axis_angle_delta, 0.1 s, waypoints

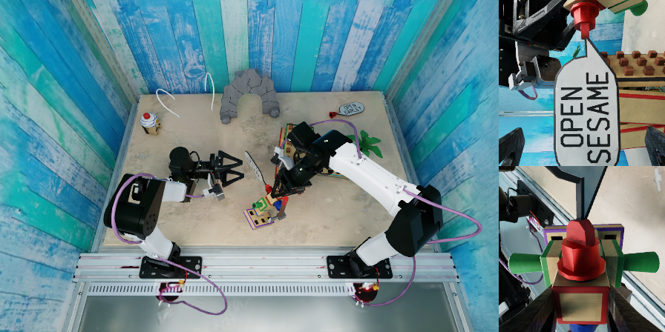R 176 -39 192, -28 60 -75, 36 -66 -66, 31. L 267 76 183, 0 -100 1, 1 -1 -100, 87. Camera -152 25 943, 49 2 -87, 0 -100 -2

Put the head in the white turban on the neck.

right position: 0.0 0.1 0.0; rotation: 0.77 -0.61 0.19 0.7; gripper: 0.0
left position: -1.1 0.1 -0.3; rotation: 0.17 0.73 -0.66 1.5; gripper: 8.8
